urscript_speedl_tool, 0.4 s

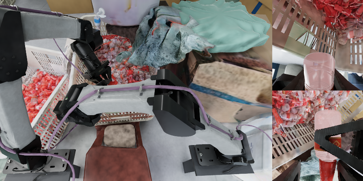R -80 443 322, 26 37 89, -58 -68 45, 47. L -105 465 343, 47 80 -37, 57 5 82, 29. Camera 912, 3 82 56, 100 -3 0

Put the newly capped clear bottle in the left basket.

speedl(in_tool([-0.005, 0.000, 0.000, -0.03, 0.58, -0.06]), a=5) # right
rq_move(118) # right
speedl(in_tool([0.000, 0.000, 0.001, 0.00, 0.00, 0.01]), a=5) # left
rq_move(255) # left
